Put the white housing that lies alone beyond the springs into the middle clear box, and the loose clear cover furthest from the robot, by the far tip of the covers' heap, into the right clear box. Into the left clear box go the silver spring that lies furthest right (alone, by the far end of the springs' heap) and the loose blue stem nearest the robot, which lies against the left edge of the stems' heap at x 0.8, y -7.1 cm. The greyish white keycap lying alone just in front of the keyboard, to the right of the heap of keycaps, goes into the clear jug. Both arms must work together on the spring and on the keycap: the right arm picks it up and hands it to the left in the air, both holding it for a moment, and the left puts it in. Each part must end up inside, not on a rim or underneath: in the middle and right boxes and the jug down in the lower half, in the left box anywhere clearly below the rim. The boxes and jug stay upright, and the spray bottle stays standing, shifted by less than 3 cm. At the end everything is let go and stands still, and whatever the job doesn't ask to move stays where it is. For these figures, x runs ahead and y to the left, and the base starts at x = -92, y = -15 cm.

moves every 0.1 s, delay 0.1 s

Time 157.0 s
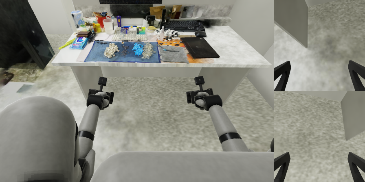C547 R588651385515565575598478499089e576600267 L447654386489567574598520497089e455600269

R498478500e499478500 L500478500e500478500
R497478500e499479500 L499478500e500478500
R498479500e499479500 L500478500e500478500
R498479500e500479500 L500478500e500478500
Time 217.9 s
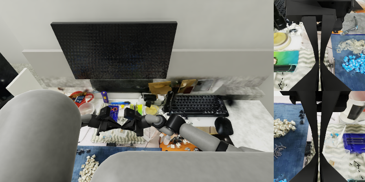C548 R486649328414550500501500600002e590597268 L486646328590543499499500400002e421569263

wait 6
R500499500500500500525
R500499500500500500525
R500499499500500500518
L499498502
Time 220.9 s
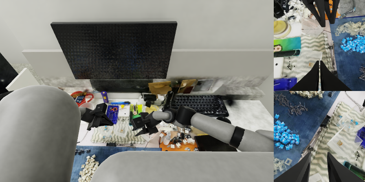C548 R502651322436575481451480585025e600584276 L476644330578562495491504400002e418560264

R505504495509485491500 L493505503502504512498
R506505495508485491500 L493505504503504512498
R505504495508485492500 L493506504503503512498
R505504495509484492500 L495505503503503512498
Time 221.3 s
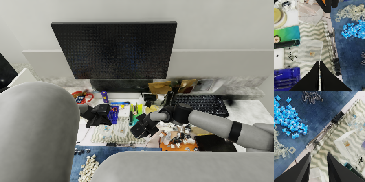C548 R504653319450584478432478570025e599581280 L474646331566575494484505401002e417557266

R506505495509484491500 L493506504502503512498
R506505496509485491500 L493505505502504512498
R506504496509485491500 L493505504502504512498
R506504495509485491500 L497504503503504512498
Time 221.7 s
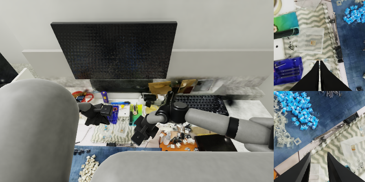C548 R506655317465592480416479551025e598579283 L470649334552586494479506402002e418555267

R506504496509485491500 L496505502502504512498
R506504496508485491500 L495505503502504512498
R506505496508485491500 L495505503502504512498
R506505497509484491500 L496505502502505511498
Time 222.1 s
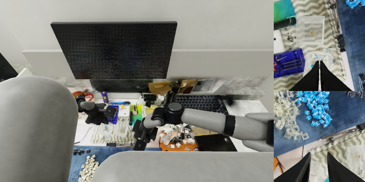C548 R508658314480597485406485530025e596577286 L468651335536593496474506404002e418555268

R505505497509484491500 L496506502501505511498
R505504498509485491500 L495506503501504512498
R505504498509485491500 L497505503502504512498
R505507498508487492500 L497504503502504512498
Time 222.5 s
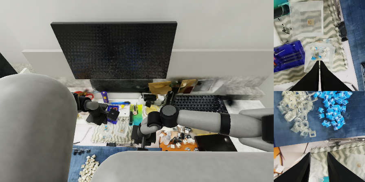C548 R510660312494600494400494508025e593575289 L465653337520598497467504406002e419557270

R505511498507489494500 L496504502501504512498
R504507499504494496500 L498502502501502507498
R502507499 L500501501501502504498
R500507502 L498501500500501504498
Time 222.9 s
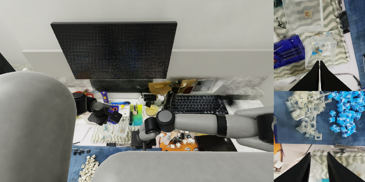C548 R511663312500600500400500498025e591575290 L464655338508600499463502407002e420558271

R501509501 L499502500500501504498
R501509499 L500501500500501503498
R500508498 L499501499500501503498
R500508498 L498502499500501504498
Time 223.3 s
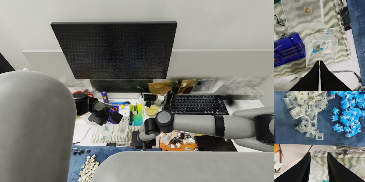C548 R512666312501600501400501498025e590576289 L463655338504600500462502407002e421559271

R499508498 L499502499500502504498
R499505498
R499502498
hold
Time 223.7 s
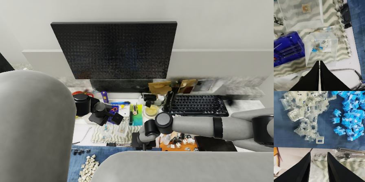C548 R512668312501600501400501499025e590577289 L463656338501600501461501408002e421559272

hold
hold
hold
hold
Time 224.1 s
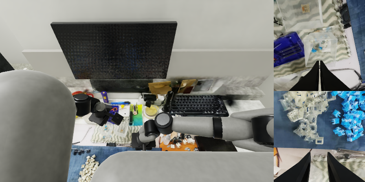C548 R512668312501600501400501498025e589578289 L463656338501600500460500408002e422560272

hold
R500504499500504500500 L499508499
R499509497499508500500 L499517499500501500498
R499508498499507500500 L500514499
R500505500500503500500 L501514496
R499504503 L502513500500502499498
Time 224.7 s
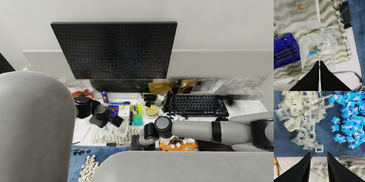C548 R512672310501600499400501504025e589580288 L463660338500600499460499408002e423562272

R500504503501502500500 L501513500
R500504502 L502511500
R500504502 L501508501
R500505502 L500508501
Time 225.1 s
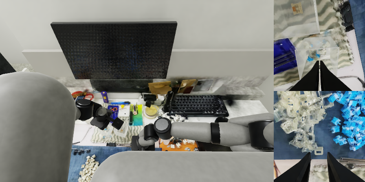C548 R512674310501600500400501504025e588581287 L463665337499600498459498409002e424564273

R499502503 L500505502
R499503503 L501505502
R499504503 L501506503
R500505502 L500506502
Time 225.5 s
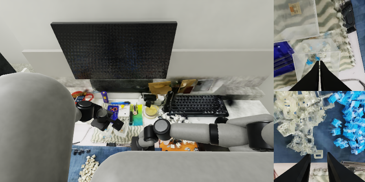C548 R512676310501600500400501505025e587582287 L463667337499600498459498409002e425566273

R500501503 L501504501
R499499503 L501501502
R499498504 L500500503
R500498504 L500500503
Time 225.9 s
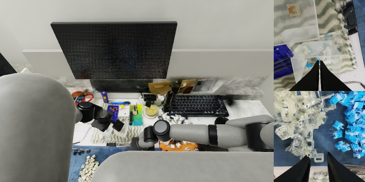C548 R512677310501600500400501505025e587582287 L463668337500600498459498409002e425567273

R500498503 L499500502
R500498503
R500498503
R500499502
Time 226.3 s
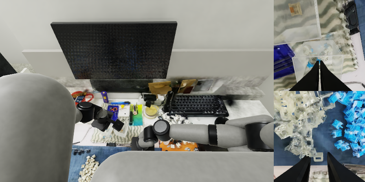C548 R512677310501600500400501505025e587582287 L463668337500600499458499409002e425567273

hold
hold
hold
R500499500500500500474 L500499500500500500522
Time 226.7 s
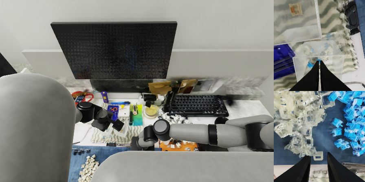C548 R511677310501600500400501505025e587582287 L463668337500600499458499409002e425567273

R500499500500500500474 L500499500500500500522
R500499500500500500488 L500499500500500500516
R500499500500500500488
R500499500500500500488
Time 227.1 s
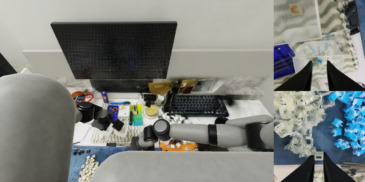C548 R511677310501600500400501505012e587582287 L463668337500600499458499409022e425567273

hold
hold
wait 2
R500496501 L501493500
R501494502 L501487500
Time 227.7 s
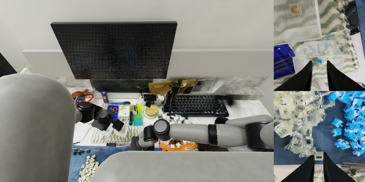C548 R511677310501600500400501505012e587582287 L463668337500600499458499409022e425566273

R501491502 L501480499
R500488503 L499475500
R502486503 L496477485500497501500
R502485502 L494482469499495501500
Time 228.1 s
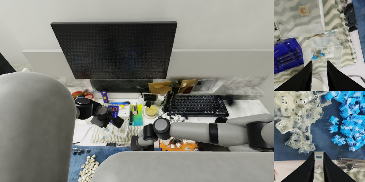C548 R511673311500600500400500505012e588581287 L464659337501600502459502409022e422561271

R502490501 L494491473498496501500
R502491501500503500490 L493498473498496501500
R502490500499505500490 L494499467499494500500
R502487500500506499490 L495501457499494500500
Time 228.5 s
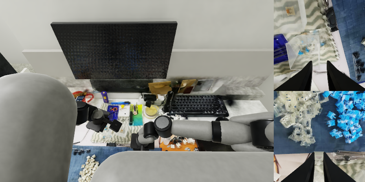C548 R511669311499600500400500508012e590579288 L462657326501600501465501406022e418555267

R502491501500504499490 L494502471498496501500
R502490500500504500490 L495500474499496500500
R503488500500506500490 L496498469500494500500
R502485500500508499490 L494499459499493500500
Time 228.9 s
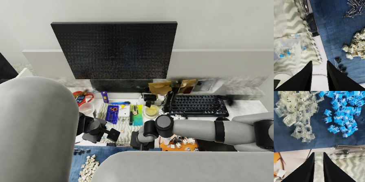C548 R511665311499600500401499515012e591579287 L460656316501600502471502404022e416550263

R502491500499505499490 L495502470497495500500
R502492501499505500490 L496499474499495501500
R503490503500506500490 L497498469500494501500
R503487504500508500490 L498500457498493500500
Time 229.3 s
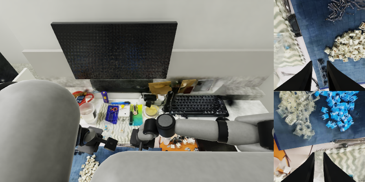C548 R511662312500600500403500524012e593578286 L459657304501600502478502403022e415545259

R502492502500505499490 L497501471498495500500
R504494504500505499490 L502499475499495500500
R504494506499506499490 L508499470500493500500
R504492508499507500490 L511501458498491500500
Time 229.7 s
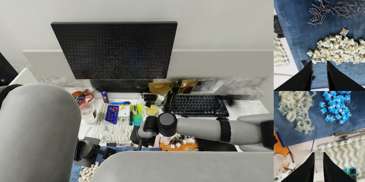C548 R512659314500600500405500531012e594578286 L459657293500600502486502401022e415543257

R505494509500508500490 L519503464498494500500e504505501
R505495508500508500490 L527502474e506512505
R505496509499508499490 L532501487
R505497509499508500490 L533500502
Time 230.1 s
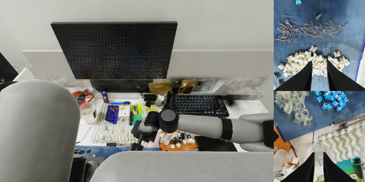C548 R514657319500600501409500542012e595577286 L467659280500600499491499400022e416548257

R505499510499508500490 L538502498
R505500510499507500490e500495504 L544502497
R504500506499504500490e500494504 L528501496e510519513
R505500509500505499490 L523504496e511517513
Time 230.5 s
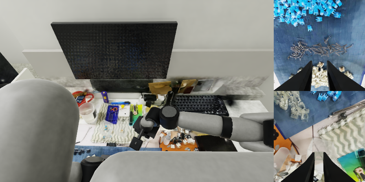C548 R515657323500600500413500550012e595577286 L482660279502600500491500400022e420559261

R504500509500506500490 L517507501
R505500511500506500490 L524506503
R504500509500505500490 L521505500
R502501504499503500490 L511504496
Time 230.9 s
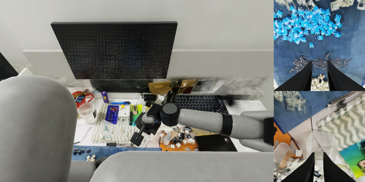C548 R517656327501600501417500556012e595576287 L489662281501600502491502400022e424565264

R501501504499503500490 L505506495
R501500506499504500490 L500509496
R502500506499504500490 L500510496
R502500505499504500490 L501508499
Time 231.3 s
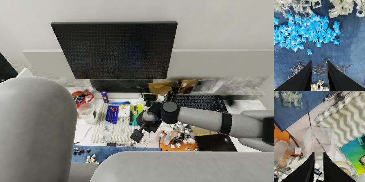C548 R518656330500600501419499559012e594577287 L489665280500600501491501400022e425569264

R502501503499504500490 L502507499e503502505
R501501504499503500490e498496504 L501507499e503501505
R501501504499503500490e498495504 L501506501
R501499504 L502503500
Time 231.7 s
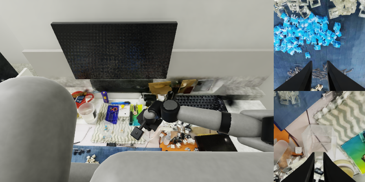C548 R519657331500600500422500563012e594577288 L490668279500600500491500400022e426570265

L501501498
hold
hold
hold
hold
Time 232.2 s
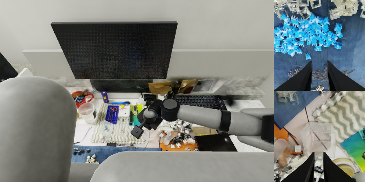C548 R519656332500600500423500563012e594576288 L490669279500600500491500400022e427571265

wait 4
R500510500 L502504500499498500500
R500520500 L504509501499495500500
R500515499 L504507501500496500500
R498513497 L502506499
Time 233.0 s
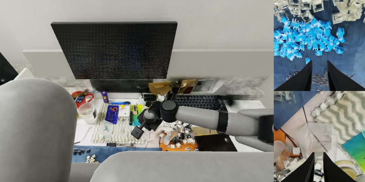C548 R520662332501600499424501564012e592577288 L492671280501600500495500400022e428573265

R497512500 L500506499
R499512499 L499505501
R499510499 L500504502
R498508500 L500504502
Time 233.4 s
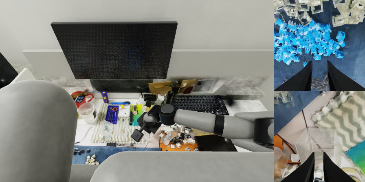C548 R519666332501600500423501564012e591579288 L491674279500600499495499400022e429575264

R499508500 L500504501
R500506500 L501503501
R500506501 L501504502
R500507502 L501505501
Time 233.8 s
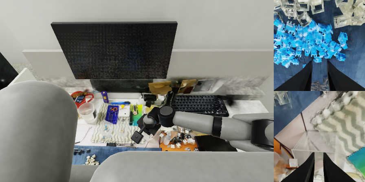C548 R519669331501600500423501564012e589581288 L491675279500600499495499400022e429576264

R500506502 L500505501
R499503501 L500502501
hold
L501499502
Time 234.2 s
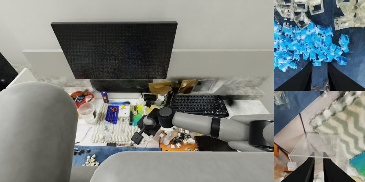C548 R519671331501600499423501564012e589581287 L491677279500600499495499400022e430577264

L500499502
L500499502
hold
hold
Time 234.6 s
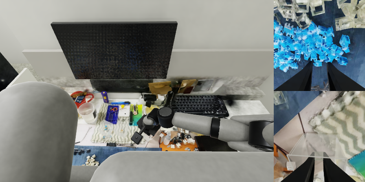C548 R519671331500600500423500563012e589582287 L491677279500600499495499400022e430577264

hold
R500499500501500500514 L500499501500499500477
R500499500500500500509 L500499501500499500477
R500499499500500500507 L500499500500500500489
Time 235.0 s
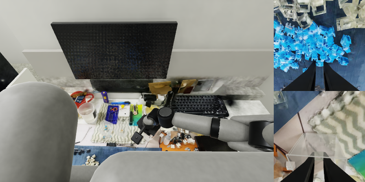C548 R519671332500600500423500563021e589582287 L491677280500600500496500400011e430577264

L500499499500500500489
L500499499500500500489
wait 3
R500496500 L497496500
R500492500 L495493500
R500489501 L494485500
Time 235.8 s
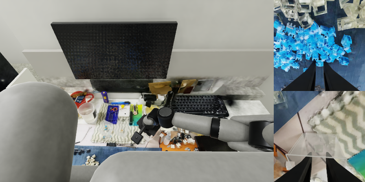C548 R518670332500600501423500563021e589581287 L491676280501600500496500400011e429576264

R501489500 L493479500
R502490500 L482477504
R501491500 L470479507
R502493499 L467482507
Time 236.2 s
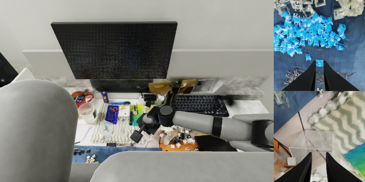C548 R518667332500600501423499563021e590580287 L486668281501600500495500400011e425568263

R502490499 L469483509
R502487499 L469482511
R501485500 L467482514
R502486500 L470485520499501501490
